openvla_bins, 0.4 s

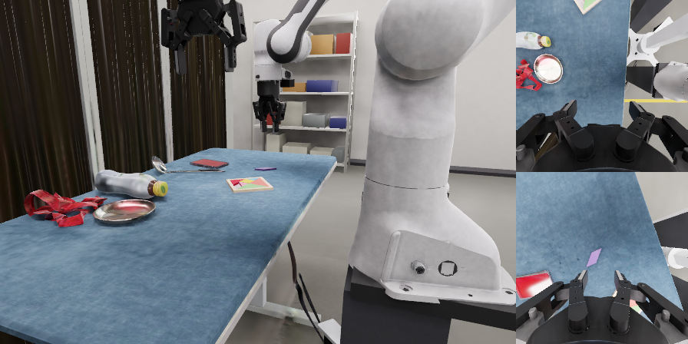R 39 -149 1116, 4 96 28, 69 18 -70, 45. L -90 -174 557, 3 96 26, 93 7 -35, 85. Camera 284, 0 -97 -25

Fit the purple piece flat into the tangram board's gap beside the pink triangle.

124 173 147 132 159 133 126 128 128 128 128 128 128 255
